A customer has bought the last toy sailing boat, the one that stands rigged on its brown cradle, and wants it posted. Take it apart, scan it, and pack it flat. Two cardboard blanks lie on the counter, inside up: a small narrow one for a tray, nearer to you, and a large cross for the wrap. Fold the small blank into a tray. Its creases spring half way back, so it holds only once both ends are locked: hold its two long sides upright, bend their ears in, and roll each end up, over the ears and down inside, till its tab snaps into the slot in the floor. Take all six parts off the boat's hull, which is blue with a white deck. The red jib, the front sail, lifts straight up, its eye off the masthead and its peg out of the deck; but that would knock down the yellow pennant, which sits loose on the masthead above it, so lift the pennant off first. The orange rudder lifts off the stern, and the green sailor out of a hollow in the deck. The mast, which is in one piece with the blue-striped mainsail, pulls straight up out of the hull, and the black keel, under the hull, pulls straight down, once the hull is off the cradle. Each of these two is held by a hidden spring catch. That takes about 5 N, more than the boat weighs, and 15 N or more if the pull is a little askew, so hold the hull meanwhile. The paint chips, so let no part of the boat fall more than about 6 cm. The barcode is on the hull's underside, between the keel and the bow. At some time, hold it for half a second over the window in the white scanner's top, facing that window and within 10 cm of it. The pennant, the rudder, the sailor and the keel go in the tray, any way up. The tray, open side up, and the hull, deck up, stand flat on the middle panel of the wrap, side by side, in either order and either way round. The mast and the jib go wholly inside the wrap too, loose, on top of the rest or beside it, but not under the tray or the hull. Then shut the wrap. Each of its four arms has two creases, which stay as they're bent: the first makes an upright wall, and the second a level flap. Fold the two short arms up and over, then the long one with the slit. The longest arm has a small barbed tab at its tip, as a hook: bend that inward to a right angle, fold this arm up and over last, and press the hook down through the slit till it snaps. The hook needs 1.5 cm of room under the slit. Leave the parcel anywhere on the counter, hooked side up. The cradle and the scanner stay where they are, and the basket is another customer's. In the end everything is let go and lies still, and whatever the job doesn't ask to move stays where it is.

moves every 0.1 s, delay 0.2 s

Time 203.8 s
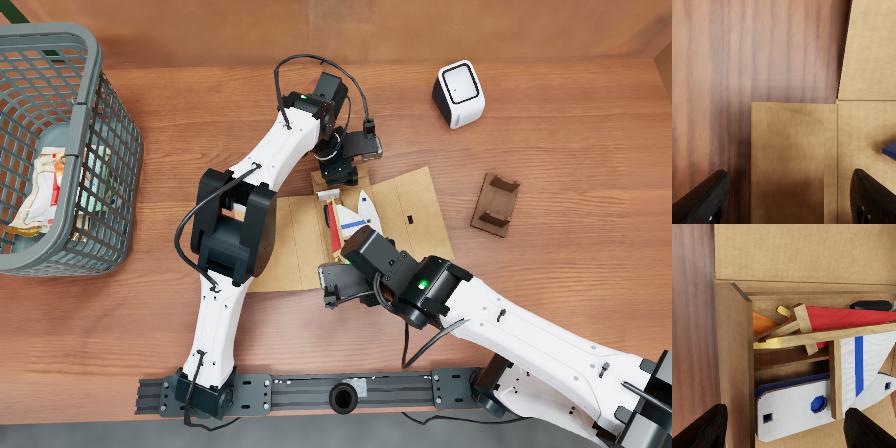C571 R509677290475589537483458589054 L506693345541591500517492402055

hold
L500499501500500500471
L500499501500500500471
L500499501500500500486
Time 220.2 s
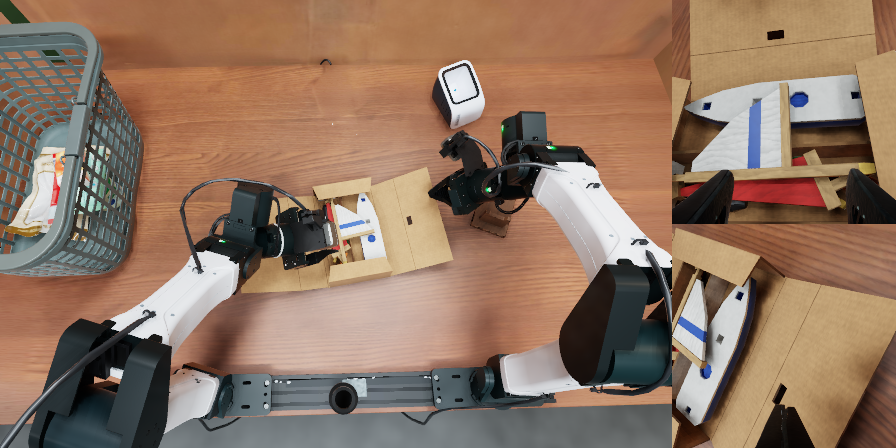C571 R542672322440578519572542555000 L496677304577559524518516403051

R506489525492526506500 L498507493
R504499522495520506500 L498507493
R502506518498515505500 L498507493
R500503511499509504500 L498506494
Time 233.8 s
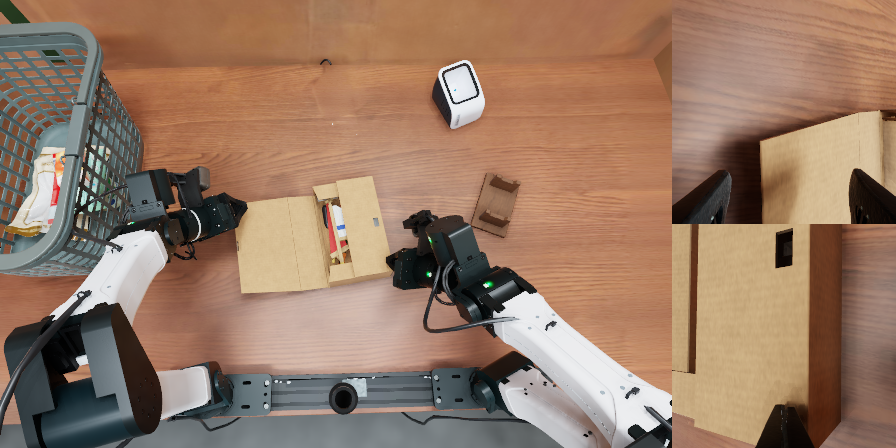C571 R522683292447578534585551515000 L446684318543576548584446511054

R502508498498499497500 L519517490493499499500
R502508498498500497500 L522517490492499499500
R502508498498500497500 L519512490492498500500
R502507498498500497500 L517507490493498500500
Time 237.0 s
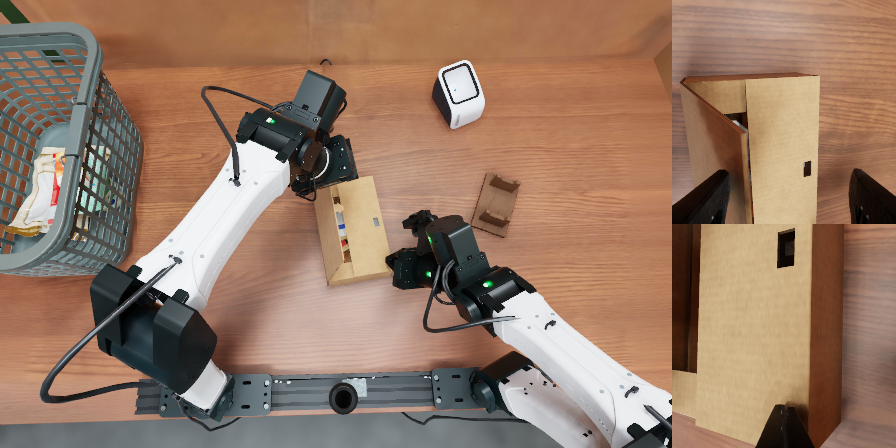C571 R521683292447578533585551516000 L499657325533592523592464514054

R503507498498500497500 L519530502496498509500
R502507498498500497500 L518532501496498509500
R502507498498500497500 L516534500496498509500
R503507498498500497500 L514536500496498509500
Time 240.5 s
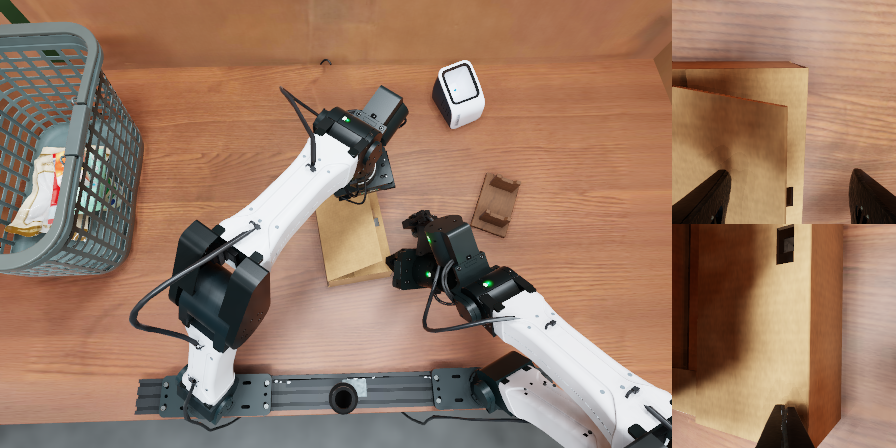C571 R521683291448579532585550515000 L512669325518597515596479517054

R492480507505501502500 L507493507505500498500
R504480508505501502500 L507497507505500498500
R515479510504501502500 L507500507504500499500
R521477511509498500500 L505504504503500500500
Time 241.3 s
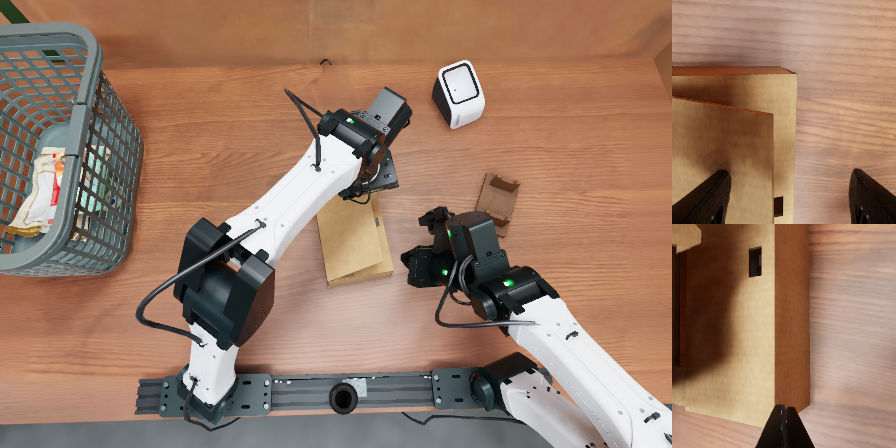C571 R529678293451579536587547516000 L514671326519597517596478517054

R509496498526490488500 L506510504
R510498497528490485500 L506510504502500502500
R510499497529489484500 L505510504502500502500
R511499497530490483500 L504506504503500502500
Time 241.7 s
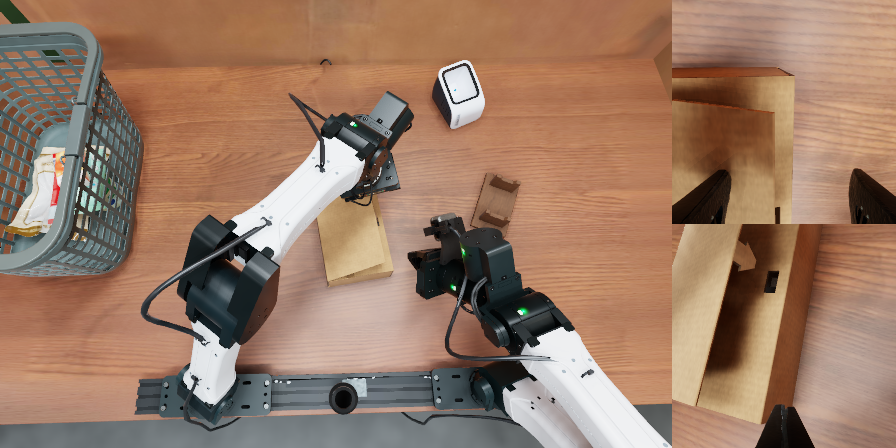C571 R531676292451572549587537532000 L514673326519597517596478517054

R511498497530490483500 L503503504
R507498499521493487500 L502501504
R504497501512496491500 L502501504
R501497502506498494500 L502500503
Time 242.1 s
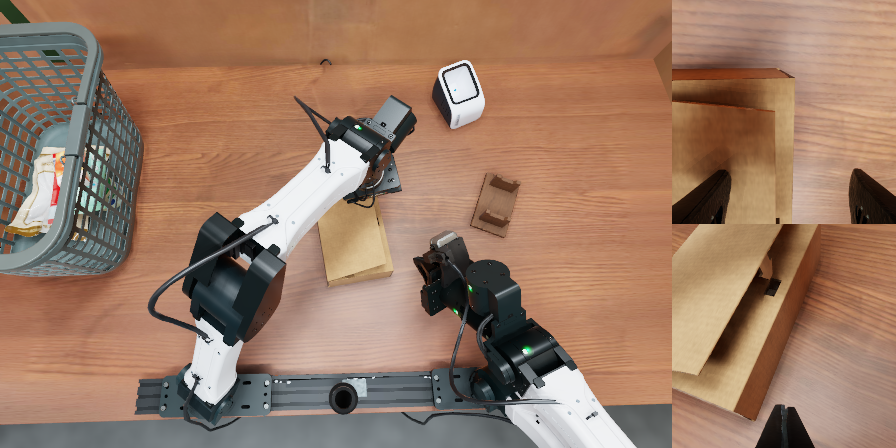C571 R534676291454561564586513549000 L515676327518597517596479517054

R500497501504499497500 L502500502
R499497501503499498500 L502499502
R499496501503499499500 L501499501
R499497501
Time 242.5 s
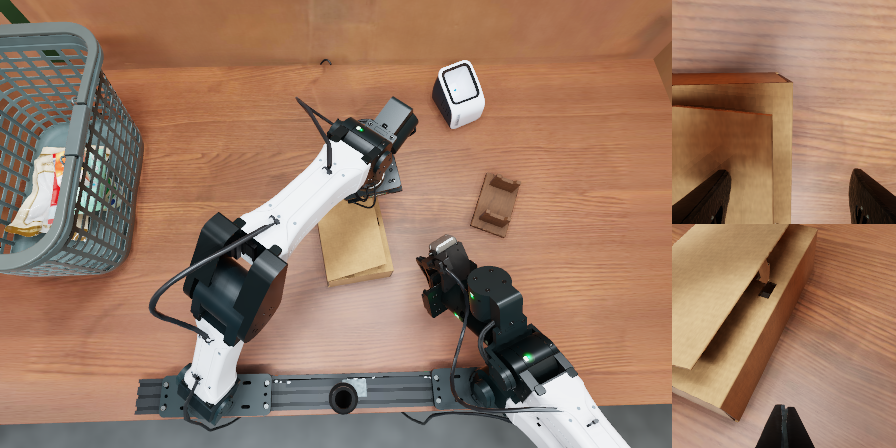C571 R535676291456558569585502553000 L516676327517597518597480517054

R499497500
hold
hold
hold
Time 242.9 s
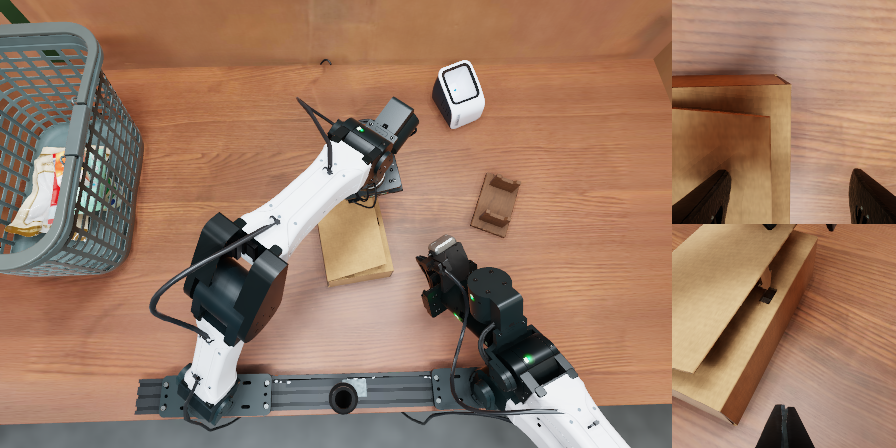C571 R535675291456557570585500553000 L516676327517597519597480516054

hold
L501502500
L502505501
L502508500
L502510499499501501500
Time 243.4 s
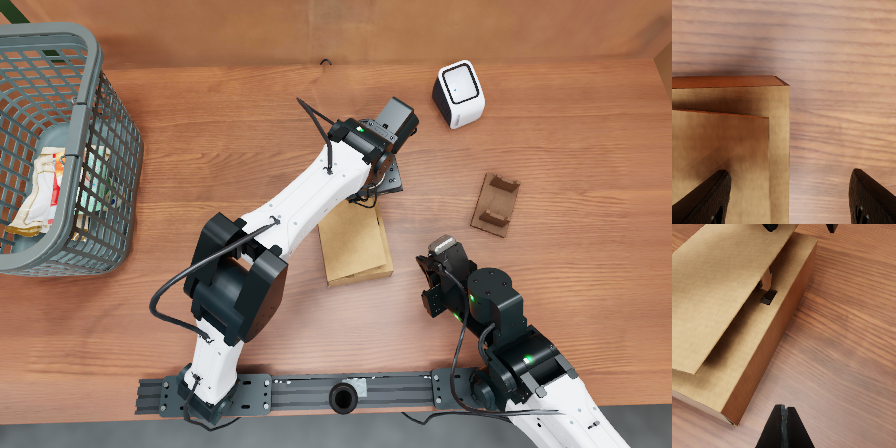C571 R535675291456556570585500553000 L516676328517597519596479516054

L501511498
L501512498
L501512498498501502500
L500512497498501502500
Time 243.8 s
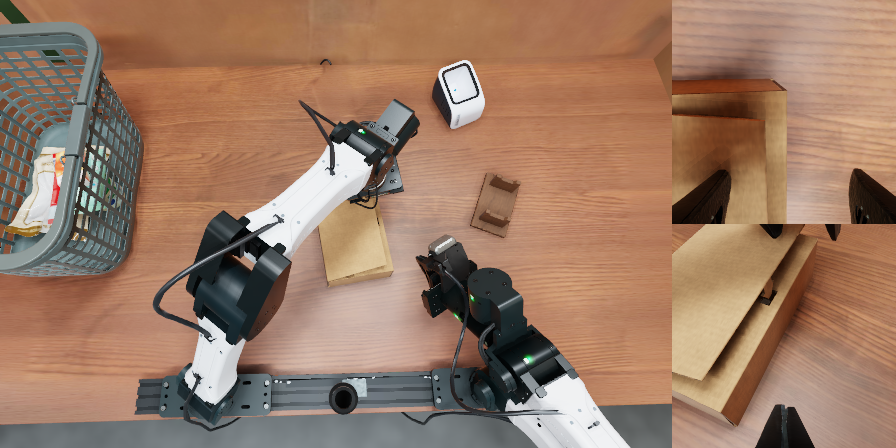C571 R535675291456556570585500553000 L517678328517597520597479516054

L499512496497501503500
L498510496497501502500
L498513495497501503500
L497516494496501503500
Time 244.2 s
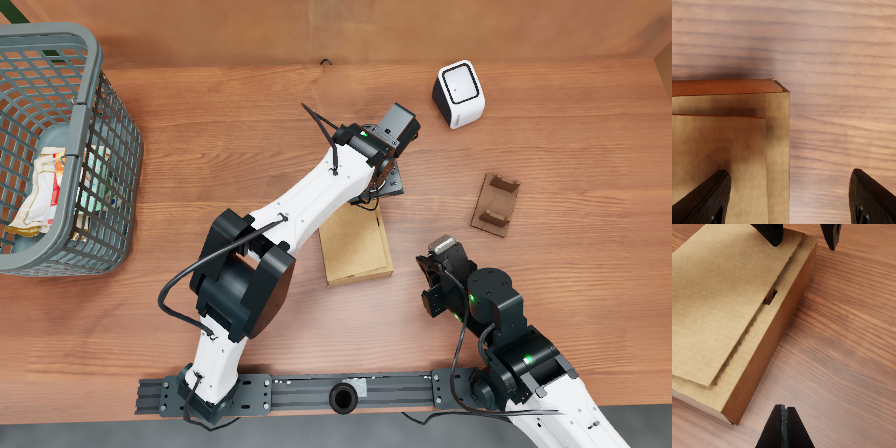C571 R535675291456556570585500553000 L517680328516597519597481516054

L496518493495500503500
L495520492494500504500
L496516493495501503500
L496515493495501503500
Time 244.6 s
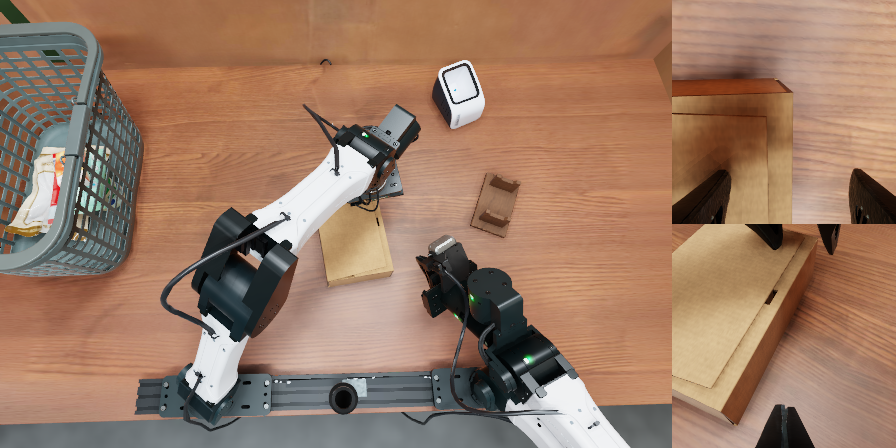C571 R535675291456556570585500553000 L517682328515597519597482516054

L496515493495501503500
L496515493495500503500
L496515493495500503500
L496515493495501503500
L496515493495501503500
L496515493495501503500
L496515493495500503500
L496515493495500503500
L496515493495501503500
L496515493495501503500
L496515493495501503500
L496515493495500503500
L496515493495500503500
R509493501500500500540 L497508494496501502500
R518485501500500500540 L497501495497501502500
R523474504502499501538 L498494496497501501500
R519461506506497502516 L500486497499500500500
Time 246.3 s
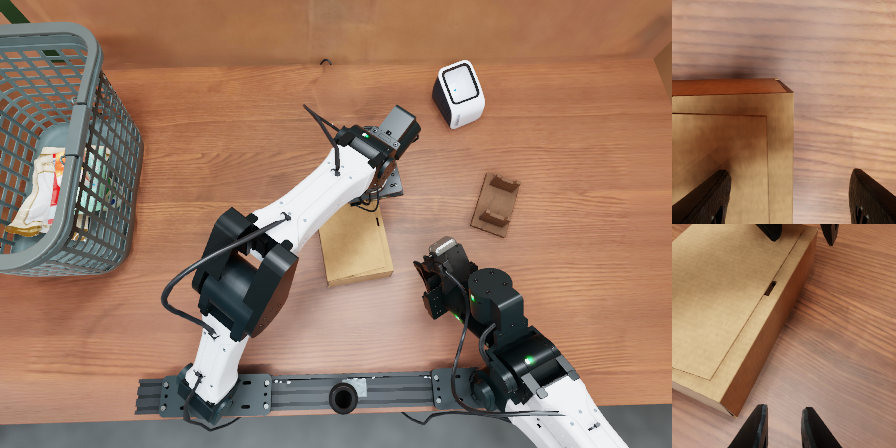C571 R537677290458559568585501552027 L517682328515597519597482516054

R517459505507494502508 L502478501
R516461504506493501500 L505470504503501497500
R516461504506492501500 L494462503504501496500
R516462504506492501500 L481458497503501497500
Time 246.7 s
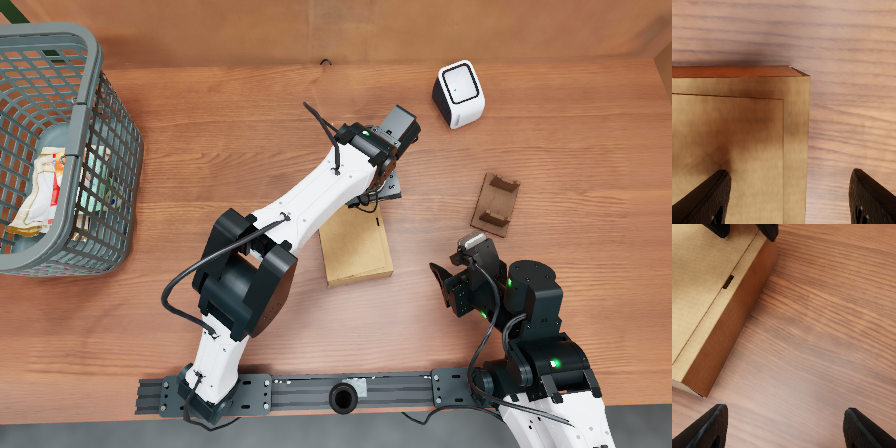C571 R547671291461561569588502548054 L515680326513598516597485516054

R507471503507492501500 L468450493503501496500
R499478503507491500500 L460441491504501495500
R495485502506493500500 L454442490504501495500
R498487503504496500500 L454448487503502496500
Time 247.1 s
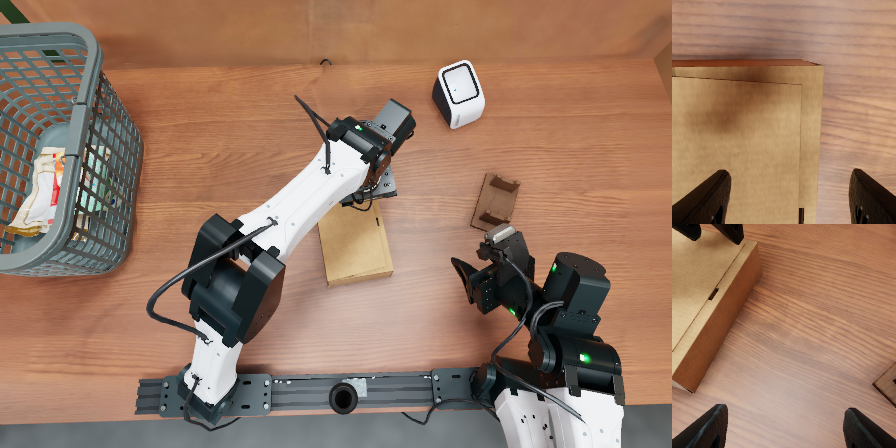C571 R553664291460560569587502549054 L510674324512598515598486517054

R499488504504498501500 L454458482502503497500
R500488504503498501500 L454463480502503497500
R500491503 L453467477502504497500
R500494502 L452468476503504496500
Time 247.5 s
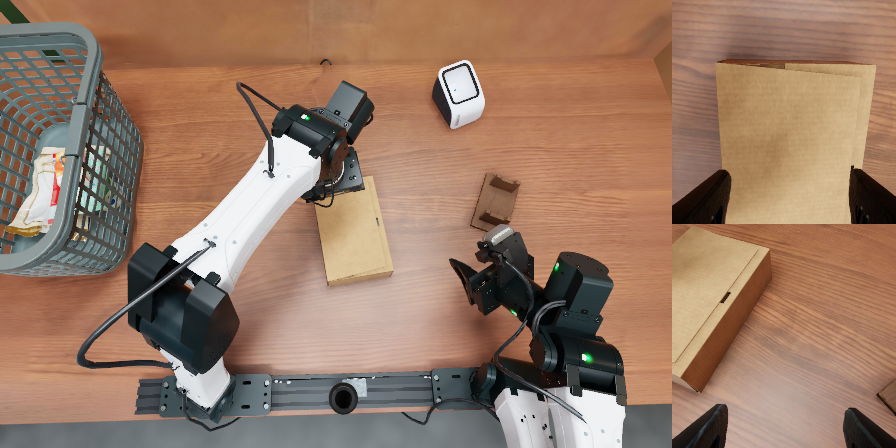C571 R552662291457558569585500553054 L495663321512598517597485519054

R499498501 L452469475503504496500
L452470475503504497500
L470476481503505497500
L486483488502505497500
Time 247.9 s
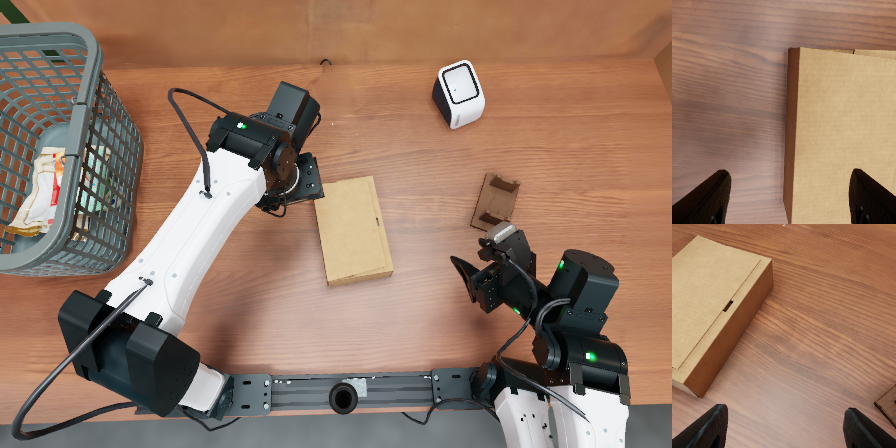C571 R552661292455557569584500554054 L478656315512598517597485520054

L498488492501505497500
L500490492501504497500
L499490494501503497500
L499490494501502497500
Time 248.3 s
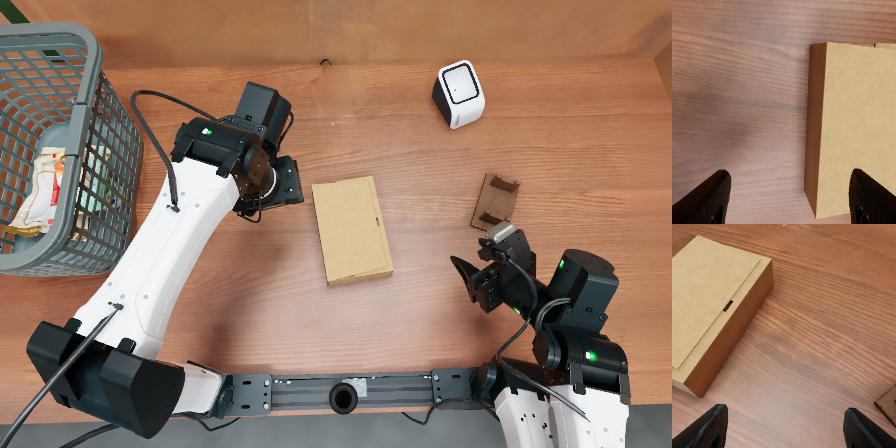C571 R552661292455557569584500554054 L473654313513598518597484517054

L499490495502501498500
L499491497
L499495498
hold
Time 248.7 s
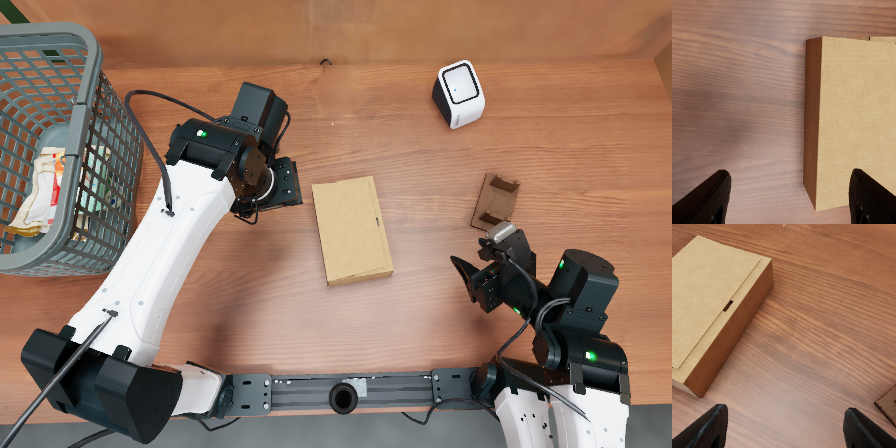C571 R552661292455557569584500554054 L473652312515597518597482515054

hold
hold
hold
hold
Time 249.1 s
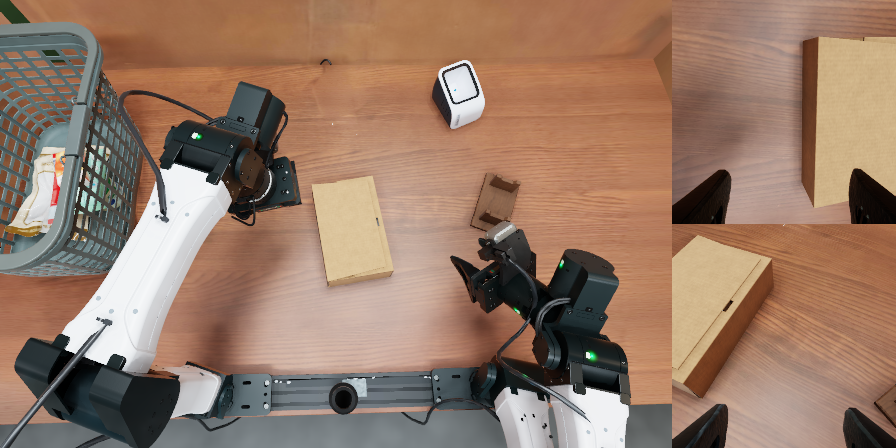C571 R552661292455557569584500554054 L473651311516597519597481515054

hold
hold
hold
hold
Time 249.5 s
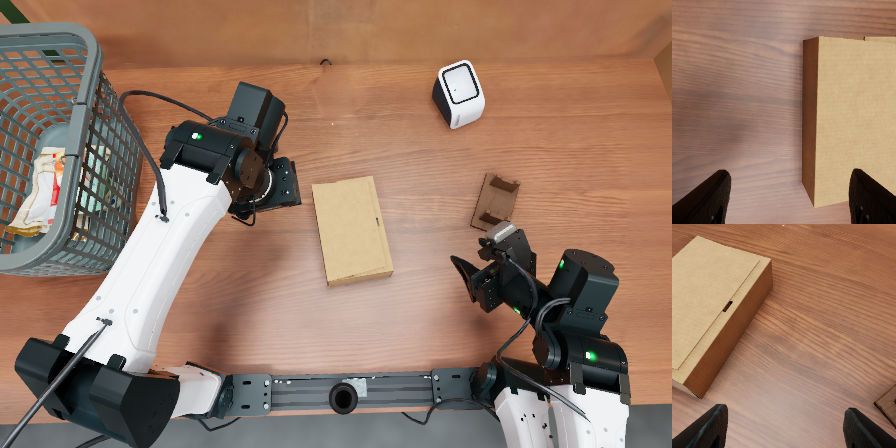C571 R552661292456557569584500554054 L473651311516597519597482515054

hold
hold
hold
hold
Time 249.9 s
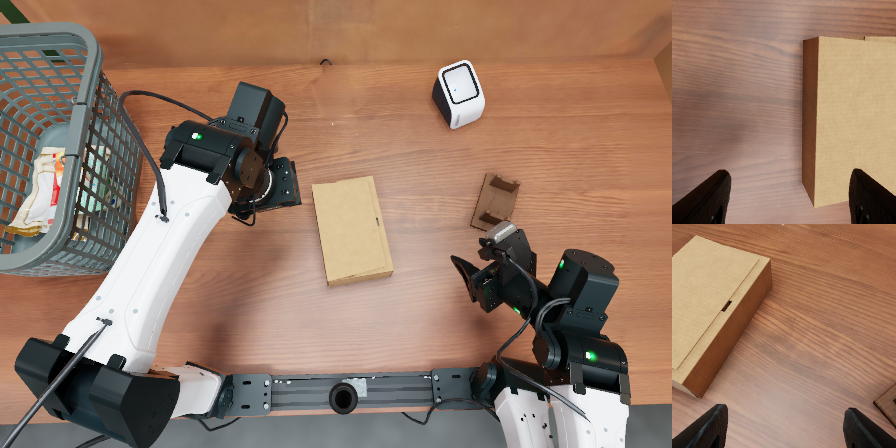C571 R552661292456557569584500554054 L473651311516597519597482515054

hold
hold
hold
hold
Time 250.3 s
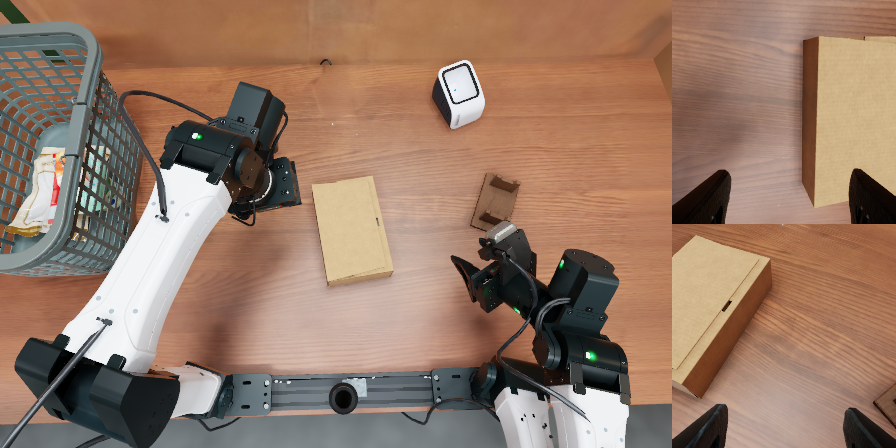C571 R552661292456557569584500554054 L473651311516597519597482515054

done
